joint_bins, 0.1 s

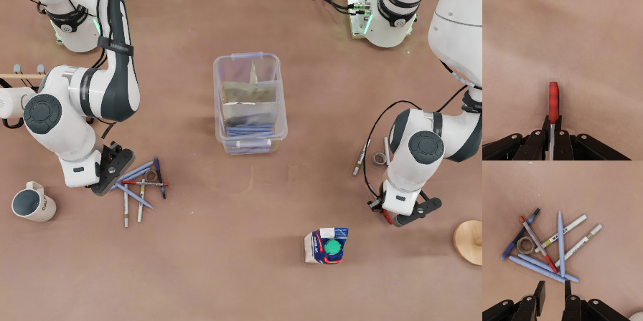R joints -99 -39 112 -113 43 121 -62, 557 -320 147, 0 -1 -100, 82 -57 1, 26. L joints -15 34 5 -115 8 156 -42, 626 430 21, 14 6 -99, 42 -91 0, 8. Camera 860 38 1059, -35 -1 -94, 1 100 -2

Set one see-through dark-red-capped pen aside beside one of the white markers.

128 128 128 128 128 128 128 76 128 128 128 128 128 128 128 0
